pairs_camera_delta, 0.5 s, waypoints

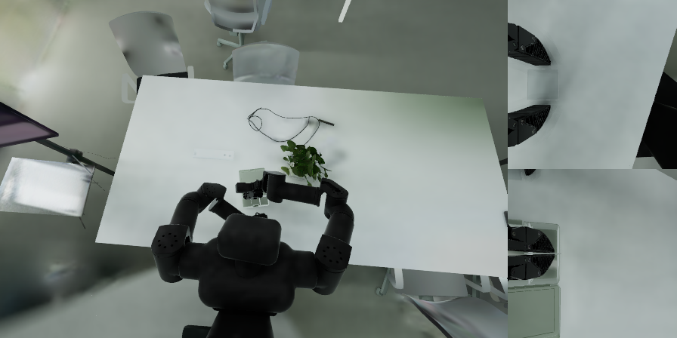R -46 154 1282, -42 32 85, -11 -95 31, 2. L 45 338 1309, -1 30 95, -98 21 -7, 60. Camera 1360, 0 -31 -95

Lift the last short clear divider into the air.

R: position x=+4 y=+1 z=+3 rotation rx=+0.0 ry=+0.3 rz=-0.1 grip=-2 | L: position x=+1 y=-1 z=-2 rotation rx=-0.1 ry=+0.0 rz=-0.2 grip=-22
